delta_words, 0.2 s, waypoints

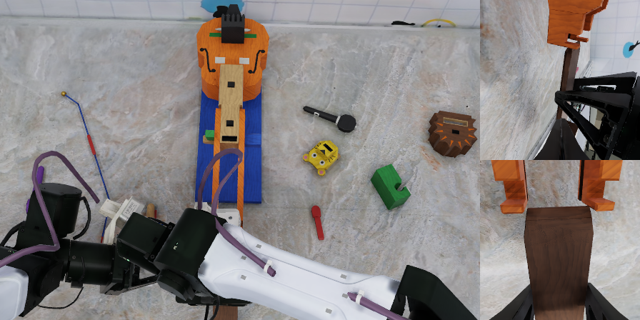R -4 767 195, 16 98 15, 99 -16 -4, 36. L -86 748 210, 93 37 1, 37 -93 -6, 0. Camera 841, 2 88 47, 100 -2 0

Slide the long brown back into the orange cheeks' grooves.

R left 1 down 14 away 1 cw 1 tipright 2 close 36
